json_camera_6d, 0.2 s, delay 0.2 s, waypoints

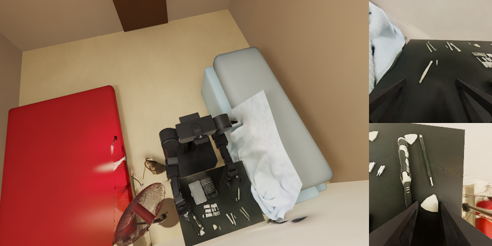R 11 727 1416, 28 80 54, -91 40 -13, 46. L 424 522 1449, 27 96 0, -96 27 -10, 99. Camera 1591, 0 -38 -92
{"right": {"position": [0.011, 0.727, 1.416], "rotation": [0.318, 0.453, -0.833, -0.907, 0.402, -0.127], "gripper": 0.046}, "left": {"position": [0.424, 0.522, 1.449], "rotation": [0.096, -0.027, -0.995, -0.959, 0.266, -0.100], "gripper": 0.099}}

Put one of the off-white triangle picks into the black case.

{"right": {"position": [0.010, 0.727, 1.420], "rotation": [0.323, 0.466, -0.824, -0.907, 0.401, -0.129], "gripper": 0.041}, "left": {"position": [0.424, 0.522, 1.449], "rotation": [0.096, -0.027, -0.995, -0.959, 0.266, -0.100], "gripper": 0.099}}
